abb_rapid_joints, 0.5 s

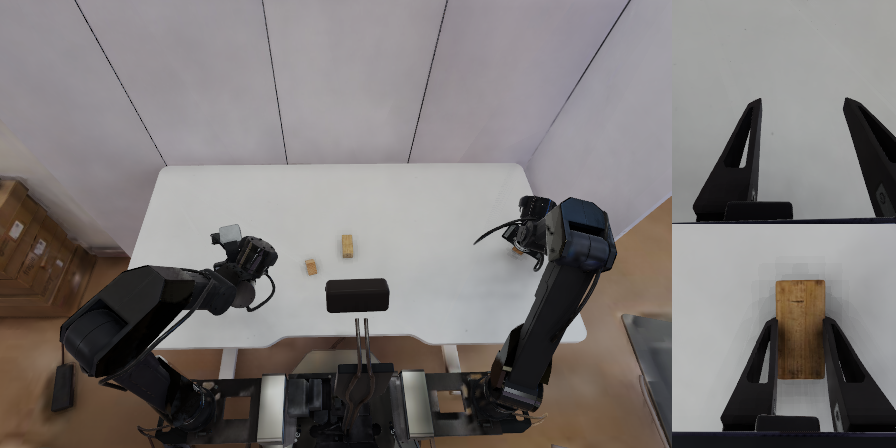R joints -20 124 -51 -16 -13 21, 383 -512 32, 40 -41 -82, -71 -70 0, 29. L joints -37 93 -31 -11 38 -38, 298 232 143, 74 19 -65, 24 -97 -1, 53. Camera -133 28 919, 56 -2 -83, -3 -100 0
T_ROB_R: MoveAbsJ [-19.8,124.5,-50.9,-16.0,-13.4,21.5], vmax, fine, tool0;
T_ROB_R: g_MoveTo 28.8;
T_ROB_L: MoveAbsJ [-36.9,93.0,-30.5,-10.9,37.9,-38.3], vmax, fine, tool0;
T_ROB_L: g_MoveTo 52.8;

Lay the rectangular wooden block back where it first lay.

T_ROB_R: MoveAbsJ [-19.8,127.0,-50.3,-19.1,-13.7,21.8], vmax, fine, tool0;
T_ROB_R: g_MoveTo 0.0;
T_ROB_L: g_MoveTo 52.9;
